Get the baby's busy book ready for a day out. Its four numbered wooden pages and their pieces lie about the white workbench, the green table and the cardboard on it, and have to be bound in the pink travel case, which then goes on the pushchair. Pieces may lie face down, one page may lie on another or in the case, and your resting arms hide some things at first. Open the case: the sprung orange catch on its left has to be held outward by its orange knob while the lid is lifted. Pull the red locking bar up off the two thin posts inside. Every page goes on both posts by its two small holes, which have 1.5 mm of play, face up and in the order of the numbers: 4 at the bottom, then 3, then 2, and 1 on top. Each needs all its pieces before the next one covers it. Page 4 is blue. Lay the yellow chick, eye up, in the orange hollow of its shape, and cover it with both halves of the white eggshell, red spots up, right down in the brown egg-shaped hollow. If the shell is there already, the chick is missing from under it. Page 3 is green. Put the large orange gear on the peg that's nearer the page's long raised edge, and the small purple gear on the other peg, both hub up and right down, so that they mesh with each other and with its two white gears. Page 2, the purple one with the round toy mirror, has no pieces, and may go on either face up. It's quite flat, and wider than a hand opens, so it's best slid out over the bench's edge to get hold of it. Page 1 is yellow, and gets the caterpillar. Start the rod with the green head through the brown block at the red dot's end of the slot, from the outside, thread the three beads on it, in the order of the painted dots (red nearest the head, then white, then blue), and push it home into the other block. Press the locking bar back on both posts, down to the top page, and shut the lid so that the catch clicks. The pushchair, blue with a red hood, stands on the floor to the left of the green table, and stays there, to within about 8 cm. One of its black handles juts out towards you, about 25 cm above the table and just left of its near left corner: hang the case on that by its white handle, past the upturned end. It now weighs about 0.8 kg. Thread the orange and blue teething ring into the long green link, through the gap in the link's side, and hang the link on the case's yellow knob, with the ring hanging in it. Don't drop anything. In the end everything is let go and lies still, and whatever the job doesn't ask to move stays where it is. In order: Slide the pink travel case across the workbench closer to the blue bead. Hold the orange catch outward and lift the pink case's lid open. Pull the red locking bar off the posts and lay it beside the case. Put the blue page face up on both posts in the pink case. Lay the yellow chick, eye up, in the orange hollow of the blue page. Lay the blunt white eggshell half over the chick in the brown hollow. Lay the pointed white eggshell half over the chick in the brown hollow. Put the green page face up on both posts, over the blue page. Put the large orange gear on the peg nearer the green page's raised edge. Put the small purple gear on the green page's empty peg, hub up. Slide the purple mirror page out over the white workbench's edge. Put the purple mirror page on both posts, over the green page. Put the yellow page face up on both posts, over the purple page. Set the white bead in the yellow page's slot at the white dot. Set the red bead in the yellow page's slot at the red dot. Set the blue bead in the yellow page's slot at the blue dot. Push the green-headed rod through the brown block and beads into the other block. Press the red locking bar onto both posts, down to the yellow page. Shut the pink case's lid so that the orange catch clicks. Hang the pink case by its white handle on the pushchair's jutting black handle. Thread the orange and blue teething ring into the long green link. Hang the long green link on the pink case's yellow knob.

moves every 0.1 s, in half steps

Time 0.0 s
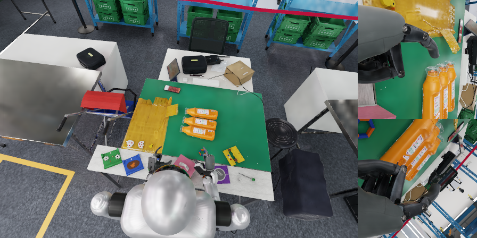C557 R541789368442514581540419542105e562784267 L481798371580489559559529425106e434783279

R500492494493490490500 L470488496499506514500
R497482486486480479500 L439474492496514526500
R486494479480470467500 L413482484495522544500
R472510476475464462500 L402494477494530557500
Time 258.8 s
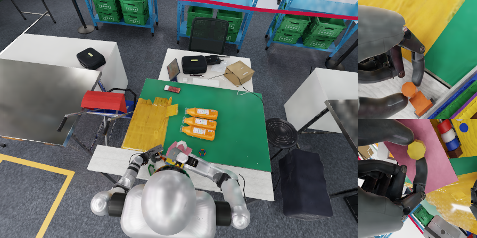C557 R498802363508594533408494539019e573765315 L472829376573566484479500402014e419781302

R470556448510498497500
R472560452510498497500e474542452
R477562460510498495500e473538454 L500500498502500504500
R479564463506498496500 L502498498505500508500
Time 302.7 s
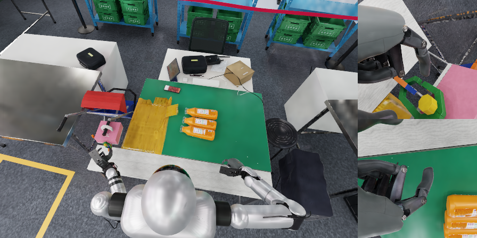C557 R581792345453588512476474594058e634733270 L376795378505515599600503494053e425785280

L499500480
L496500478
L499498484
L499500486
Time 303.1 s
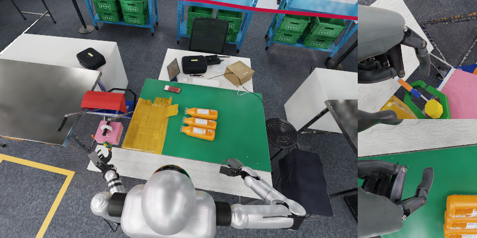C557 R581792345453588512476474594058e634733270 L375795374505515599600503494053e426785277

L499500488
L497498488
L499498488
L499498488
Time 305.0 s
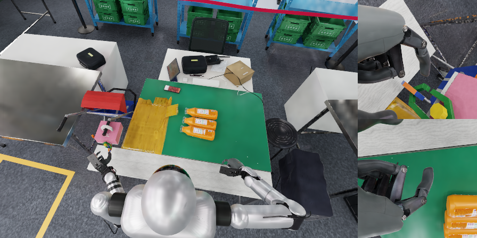C557 R581792345453588512476474594058e634733270 L375795371505515599600503494053e426784274

done
